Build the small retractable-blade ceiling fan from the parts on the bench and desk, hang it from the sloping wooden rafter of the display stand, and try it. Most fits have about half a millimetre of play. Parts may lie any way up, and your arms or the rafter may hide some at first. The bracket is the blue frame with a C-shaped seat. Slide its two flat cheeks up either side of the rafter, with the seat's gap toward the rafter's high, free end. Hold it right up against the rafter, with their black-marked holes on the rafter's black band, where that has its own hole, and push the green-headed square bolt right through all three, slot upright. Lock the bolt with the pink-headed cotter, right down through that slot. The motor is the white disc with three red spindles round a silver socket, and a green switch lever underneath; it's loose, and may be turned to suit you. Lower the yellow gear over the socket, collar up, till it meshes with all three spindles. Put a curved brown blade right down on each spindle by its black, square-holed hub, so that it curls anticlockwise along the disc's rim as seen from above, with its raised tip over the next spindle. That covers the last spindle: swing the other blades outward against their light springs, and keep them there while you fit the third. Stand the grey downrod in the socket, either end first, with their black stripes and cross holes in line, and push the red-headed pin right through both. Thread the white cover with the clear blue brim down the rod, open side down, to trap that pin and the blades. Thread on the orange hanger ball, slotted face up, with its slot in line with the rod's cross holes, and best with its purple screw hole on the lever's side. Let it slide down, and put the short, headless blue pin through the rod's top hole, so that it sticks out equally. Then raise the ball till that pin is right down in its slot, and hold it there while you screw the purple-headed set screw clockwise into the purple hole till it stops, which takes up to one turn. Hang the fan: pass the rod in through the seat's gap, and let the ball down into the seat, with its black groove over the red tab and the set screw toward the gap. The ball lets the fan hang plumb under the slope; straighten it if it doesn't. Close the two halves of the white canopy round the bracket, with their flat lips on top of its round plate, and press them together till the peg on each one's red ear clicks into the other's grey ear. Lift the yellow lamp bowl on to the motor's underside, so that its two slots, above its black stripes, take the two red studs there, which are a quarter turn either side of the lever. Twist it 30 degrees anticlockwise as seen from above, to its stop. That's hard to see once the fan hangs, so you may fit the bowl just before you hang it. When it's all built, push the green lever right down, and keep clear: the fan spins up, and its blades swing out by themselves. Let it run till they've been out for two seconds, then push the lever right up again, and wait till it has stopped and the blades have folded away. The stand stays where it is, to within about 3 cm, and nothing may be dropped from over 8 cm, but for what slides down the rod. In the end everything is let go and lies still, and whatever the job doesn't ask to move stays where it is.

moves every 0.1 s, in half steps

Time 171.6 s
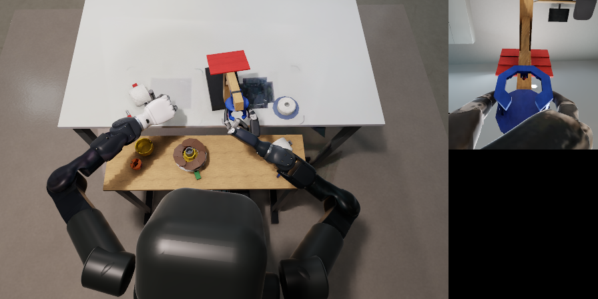C568 R510710371484480597401502484057e589727296 L448744393509572569593469520016e384712309

L503438482488506469490
L511444475486506467490
L514446471486506467490e478472493
L520448469486506467490e480470493
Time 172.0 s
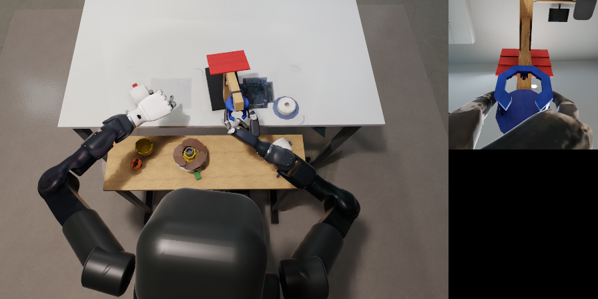C568 R510710371484480597401502484057e589727296 L451734388530574560583449521016e381708307

L518448471486506469490
L520442471488506467490
L522444469486506467490
L522446465486506467490
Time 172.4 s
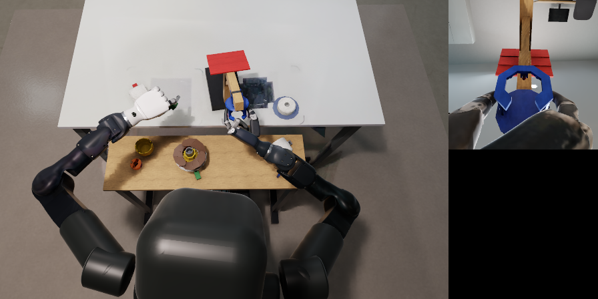C568 R510710372484480597401502484057e589727296 L457722382550570551570433523016e378706306

L522450463484504467490e485486491
L520450465484504467490e485486491
L516448467484504469490
L514440471484504467490
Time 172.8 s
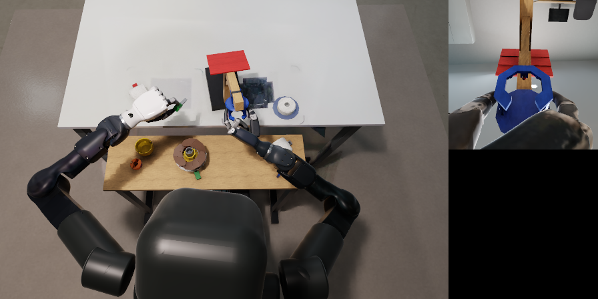C568 R510710372484480597401502484057e589727296 L461712375567561541553421531016e377705304

L512440471486504467490
L509448474484504467490
L509448474482504465490
L503448478482502467490
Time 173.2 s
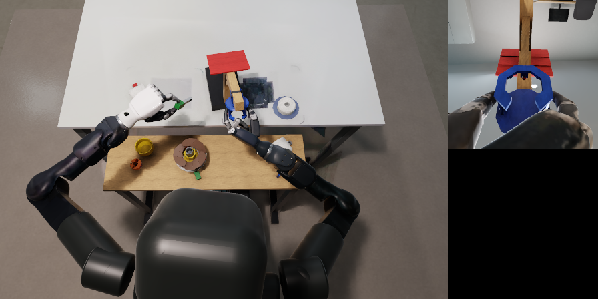C568 R510710372484480597401502484057e589727296 L464701370582548532535415539016e376706303

L501448478482502467490
L495450482482502467490
L493454484482502467490
L491458486480502467490
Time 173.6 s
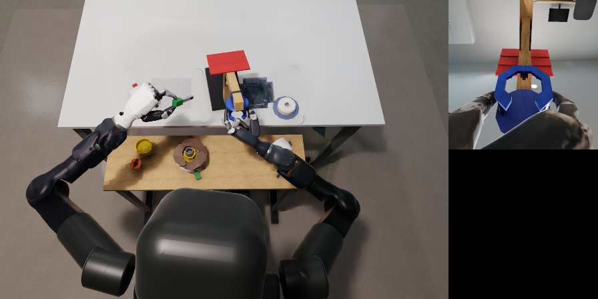C568 R510710372484480597401502484057e589727296 L464691367592532525516415550016e375707302

L489460487480502467490
L485466491480500467490
L484472495478500469490
L484478499476502469490
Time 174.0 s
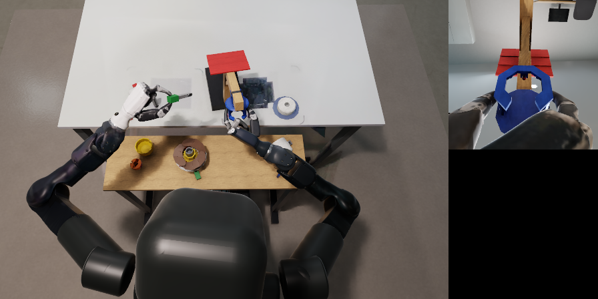C568 R510710372484480597401502484057e589727296 L461684366597514520498422563016e375710300

L484480499478502469490
L484484501476502469490
L484490503476502469490
L484498505476502469490
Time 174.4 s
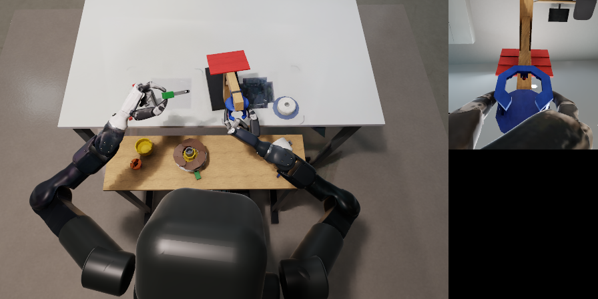C568 R510710372484480597401502484057e589727296 L458680367598496518484435574016e376713299

L486504505474502469490
L490510507472502471490
L492514506472502471490
L496518506472502471490
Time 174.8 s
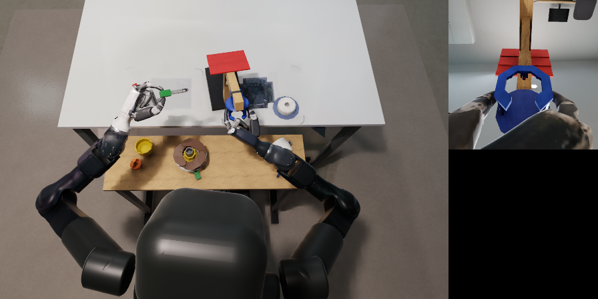C568 R510710372484480597401502484057e589727296 L456682368596480518474454585016e377718297

L498522506471504474490
L504524506471504474490
L506524506475502477490e524540493
L508518502483502485490e520532493
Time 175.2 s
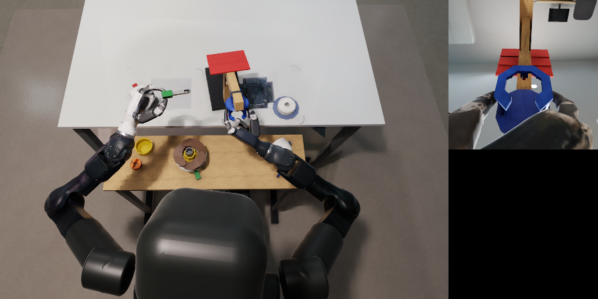C568 R510710372484480597401502484057e589727296 L457686370593469521471474592016e381724297

L508514500485502487490
L506512500487502489490
L508512500487502489490
L508512502487502491490
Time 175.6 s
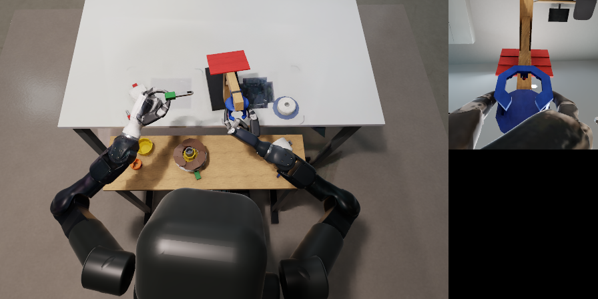C568 R510710372484480597401502484057e589727296 L459688370591464522471485594016e383727296

L508512500487502491490
L506508500492502492490
L502506500496500494490
hold
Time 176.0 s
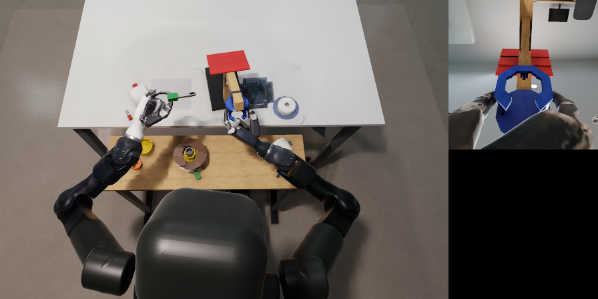C568 R510710372484480597401502484057e589727296 L460690370590462523471490595016e384728296

hold
hold
hold
hold
L514510499487504491490
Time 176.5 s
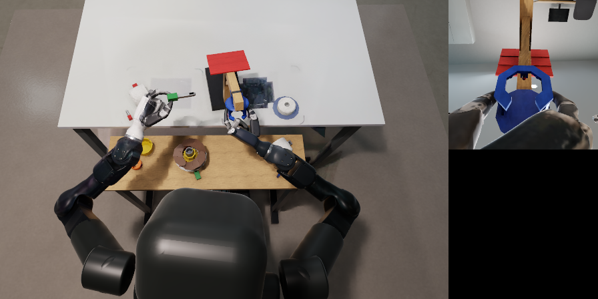C568 R510710372484480597401502484057e589727296 L460690370589461524471492595016e385729296

L532522500473506483490
L556526497469508482490
L570520496469510480490
L572512496475512483490e544508534
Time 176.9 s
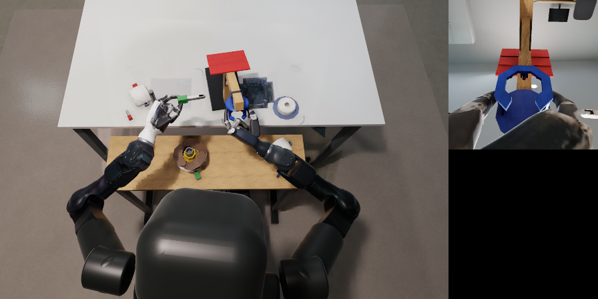C568 R510710372484480597401502484057e589727296 L469696371584456530475518595016e392733299

L566502498483510489490e534494536
L552494501490506493490
L540492502492504492490
L536496500492504494490
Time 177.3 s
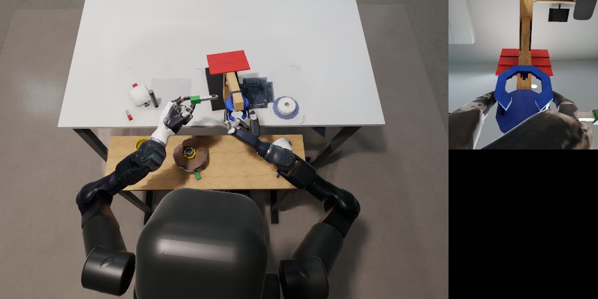C568 R510710372484480597401502484057e589727296 L477697371583454532479528594016e397733303

L524498499496504496490e507486518
L520498499e501482518
L516496503
L514494505
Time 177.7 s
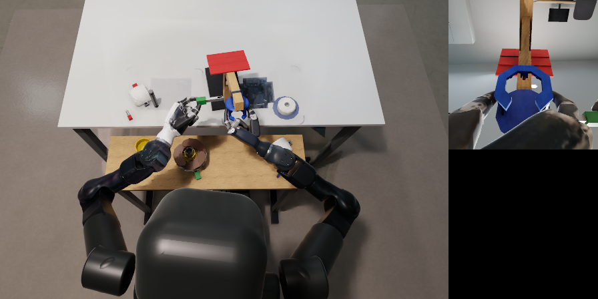C568 R510710372484480597401502484057e589727296 L481697371583453531482529594016e399732306

L516494505
L518494503
L518494501
L512496501
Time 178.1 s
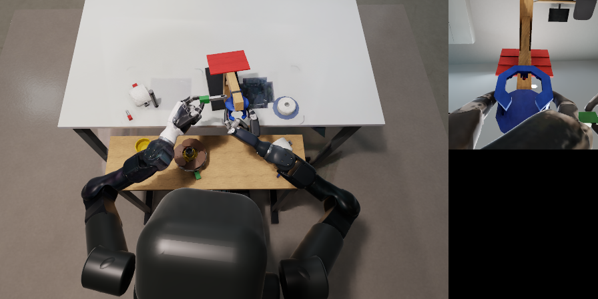C568 R510710372484480597401502484057e589727296 L484697371583453531482530594016e401732307

L506498502e498490508
Le496490506
hold
hold
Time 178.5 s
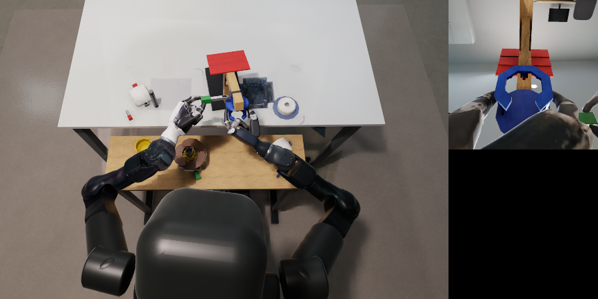C568 R510710372484480597401502484057e589727296 L484696371583453530482529594016e401731308

hold
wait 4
L504502498498500498490
L506504496496500498490
L508508494494500500490
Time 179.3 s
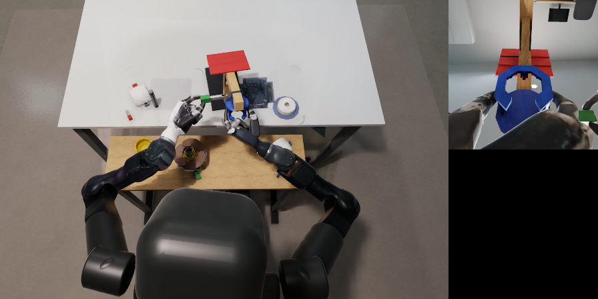C568 R510710372484480597401502484057e589727296 L484697372582453532480530593016e402731308

L510510493
L510506493
L508504496
L504502496
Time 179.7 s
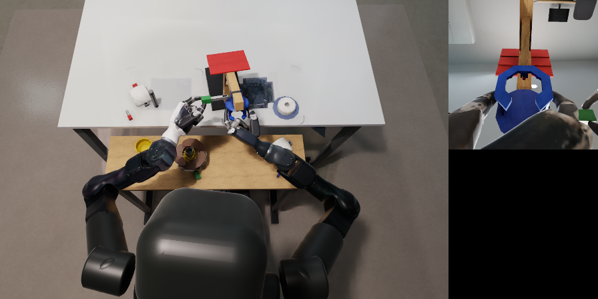C568 R510710372484480597401502484057e589727296 L485698372582454533481532593016e402731308

L504502496
L504504496
L504502496
L504502498
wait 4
L498500500498498500490
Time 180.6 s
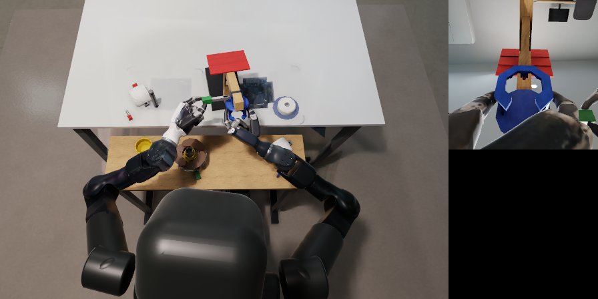C568 R510710372484480597401502484057e589727296 L485698371582454533481532593016e402732308

L496500500498498502490
hold
hold
hold
hold
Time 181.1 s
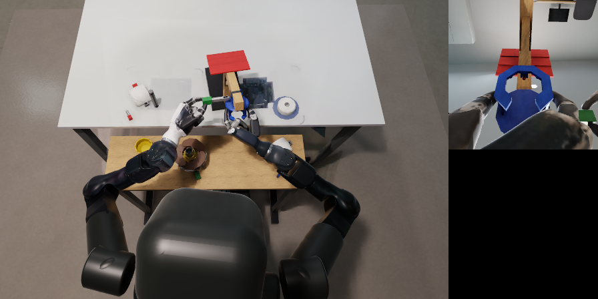C568 R510710372484480597401502484057e589727296 L485698371583455533480532593016e402732308

hold
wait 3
L504500500498498498490
L506500500496498498490
L510498499
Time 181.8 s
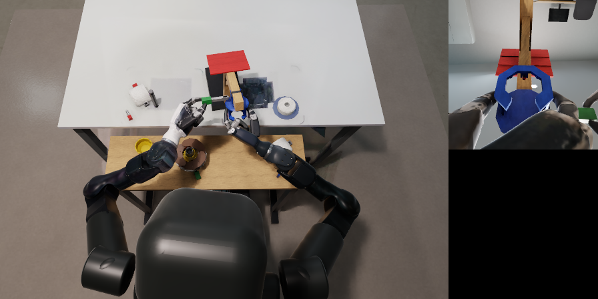C568 R510710372484480597401502484057e589727296 L485699372582455536479534592016e403732308

L510498499
L508498502
L508498502
L508498502
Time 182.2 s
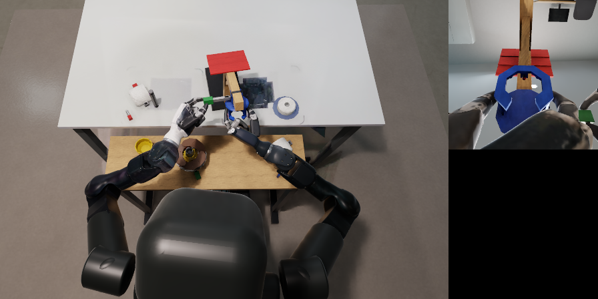C568 R510710372484480597401502484057e589727296 L486698371582455535480534592016e404732309

L510498501
L510500501e505490510
L510500503e505490512
L508496502
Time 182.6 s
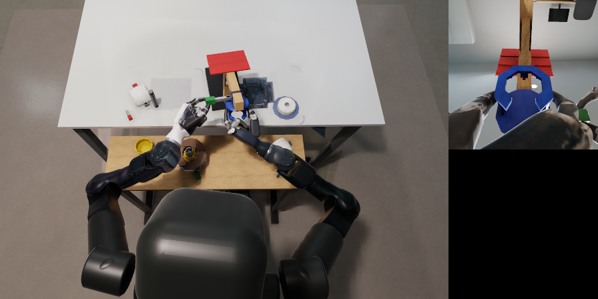C568 R510710372484480597401502484057e589727296 L488698372582455535479534592016e404731310

L504496500
hold
hold
L506500502
L508500502
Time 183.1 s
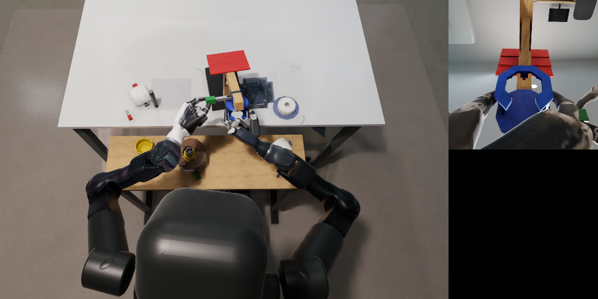C568 R510710372484480597401502484057e589727296 L488698372582455535479534592016e405731310

L510498501
L512498499
L512498499
L510498499
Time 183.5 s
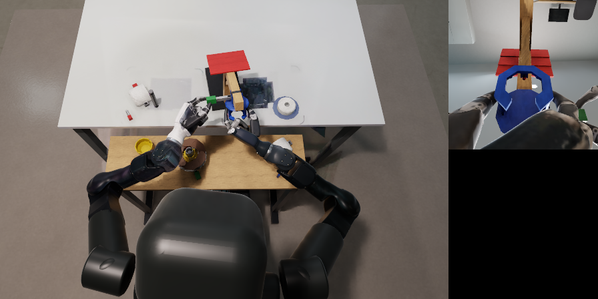C568 R510710372484480597401502484057e589727296 L489698372582455536479534592016e405731311

L508498500
L508498500
L508498500
L506498500
L506498498
L506498500
L506498500
L506498500
L506498500
L506498498
L506498498
L510502499
L512504499500502498490
L514504501500502496490
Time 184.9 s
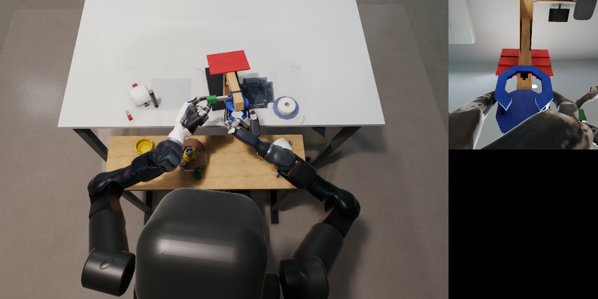C568 R510710372484480597401502485057e589727296 L489698372581454536479534592016e406731311

L514504501500502494490
L514506499
L512506497
L512506497
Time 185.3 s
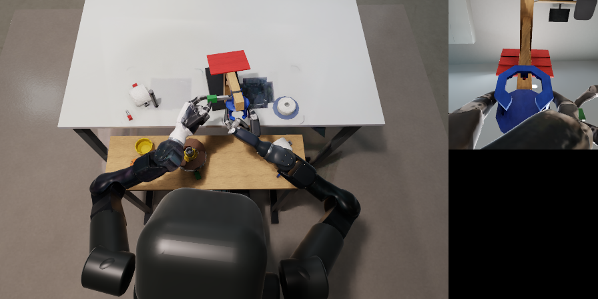C568 R510710372485480597401502485057e589727296 L489698373580452536479534592016e407732311

L512506497
L512506497
L512506497
L512506497
L512506497
L512506497
L512506497
L512506497
L512506497
L512506497
L514502499496504502490
L518498501492504502490
L520496501490504503490
L522496499490504501490
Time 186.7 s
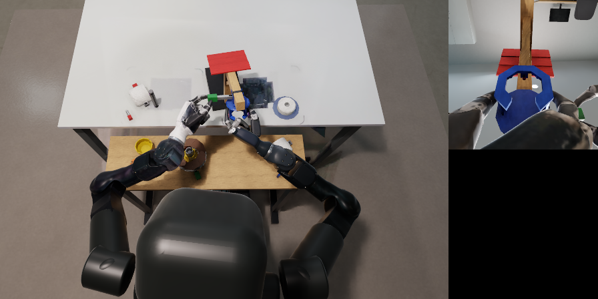C568 R510710372485480597401502485057e589727296 L489697374580453538479538590016e407731311

L520502499500504502490
L516508499510504505490
L516510499516506507490
L516514497516506507490
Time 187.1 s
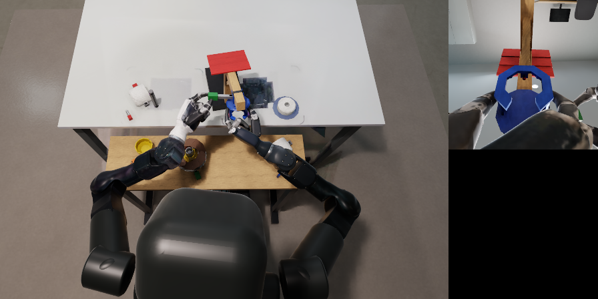C568 R511710372485480597401502485057e590727296 L490696374581452534478529593017e408731312

L516512495500504502490
L518508495484504499490
L520506493486506501490
L518506493496506502490
